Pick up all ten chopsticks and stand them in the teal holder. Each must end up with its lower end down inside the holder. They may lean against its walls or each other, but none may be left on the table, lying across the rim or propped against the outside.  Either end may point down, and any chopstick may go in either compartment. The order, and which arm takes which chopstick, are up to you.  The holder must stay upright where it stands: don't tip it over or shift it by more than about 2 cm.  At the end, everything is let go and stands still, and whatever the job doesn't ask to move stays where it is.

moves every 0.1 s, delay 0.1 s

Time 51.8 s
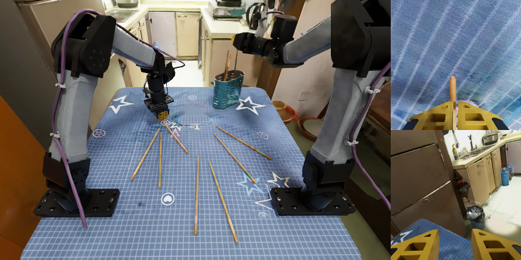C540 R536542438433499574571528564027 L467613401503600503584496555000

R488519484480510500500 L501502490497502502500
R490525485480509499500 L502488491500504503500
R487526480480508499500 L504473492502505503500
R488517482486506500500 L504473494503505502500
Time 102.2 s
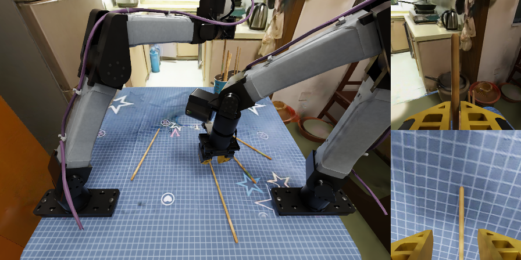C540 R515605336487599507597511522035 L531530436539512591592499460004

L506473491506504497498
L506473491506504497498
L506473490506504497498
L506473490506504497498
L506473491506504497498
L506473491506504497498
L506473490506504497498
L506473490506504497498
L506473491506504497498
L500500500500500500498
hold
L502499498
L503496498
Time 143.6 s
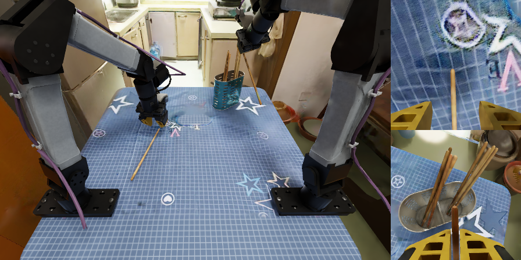C540 R546550427489572569593484532003 L465605380507599511598496479037

R520428548530511510498
R516439540526510508498
R513449548525510508498
R509454546524510510498
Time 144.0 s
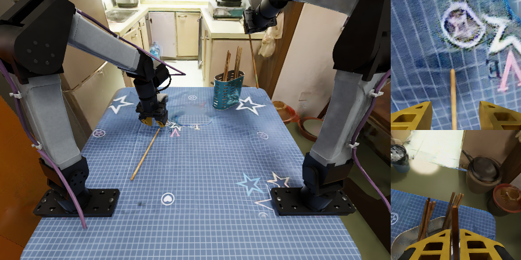C540 R550534437490554583597486521003 L465605380507599511598496479037

R511446548526511512498
R503445540526510514498
R492445533526508516498
R487465526520506515498
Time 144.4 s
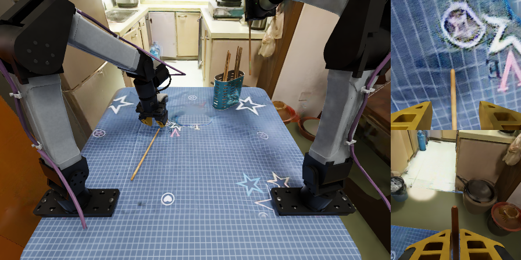C540 R551522447492537593599492512003 L465605380507599511598496479037

R486485522514504512498
R487499519509503510498
R491504516506503507498
R495503511505503506498
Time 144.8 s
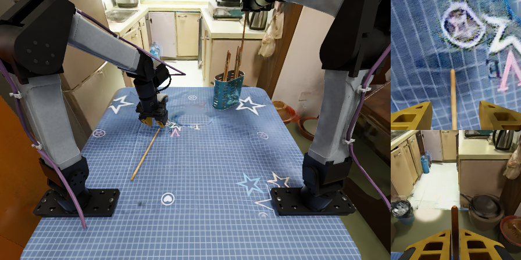C540 R548516451491524597600501508003 L465605380507599511598496479037

R497500507506502505498
R498503505503502503498
R500503503501501501498
R501499501500500500498
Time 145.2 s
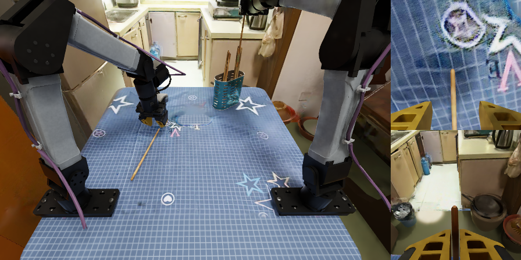C540 R547518452492524597600504507003 L465605380507599511598496479037

R501499500
hold
hold
R500498500
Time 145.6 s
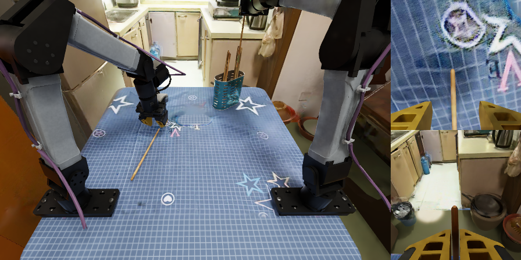C540 R547519452492525597600504507003 L465605380507599511598496479037

R500498500
R500498500
R500498500
R499498500
R499498500
R499498500
hold
R500498500
R500498500
R500498500
R498494498505500501498 L502510498497501502500
R496490496509500503498 L504519497494502503500
R497500495509501503498 L504523496493502504500
R499503495509502503498 L505520497494502503500
R499507495509502503498 L505512499497502502500
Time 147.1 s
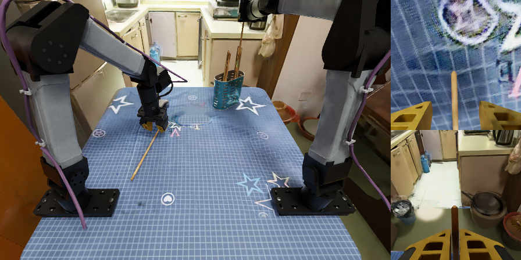C540 R547525451492525596600504508003 L465612379503600504598498479037

R499510496509502504498 L505509501498501501500
R499514495509502504498 L505508501498501501500
R499516495509502504498 L504509501
R499516497509502504498 L502511499497501501500
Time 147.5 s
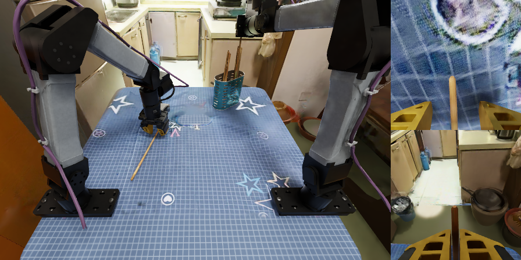C540 R546537449492526596600503508003 L465614378502600501598499479037

R499515499509502503498 L500514496496501502500
R498515501508502503498 L498517494495500503500
R498519502507502503498 L498516494496500502500
R497526503505502502498 L498516494496500502500
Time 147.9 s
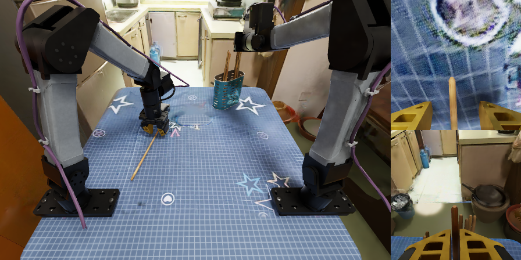C540 R546548448491525596600504508003 L465614378501600500598499479037

R498532505503502502498 L498515494496500502500
R498532505502502502498 L498515494497500502464
R498531505502502501498 L498515494497500502464
R498520504502502501518 L498515493496500502487
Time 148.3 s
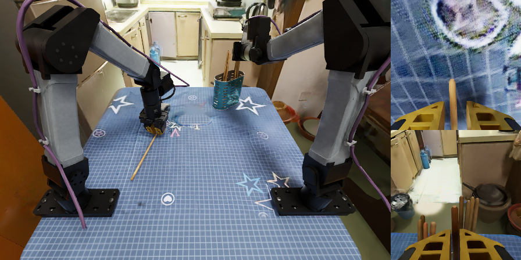C540 R546557447491524597600504508003 L465614379501600501598499479009

R498510505503502502518 L498514493496500501500
R499505505503502502513 L498513494497500501500
R499506504502502501500 L498512494
R508497496500502501500 L499490494500501500499
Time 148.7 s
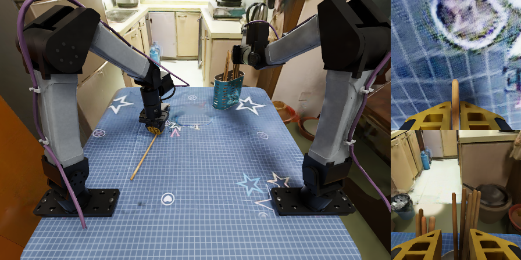C540 R546558447491522597600505508019 L465614379501600501598499479003

R517487487498501502500 L501467494502502500498
R531468486500502503500 L508450504509503498499
R543446488503504505500 L515435513515504495499
R547448492504505505500 L521436520519505493499
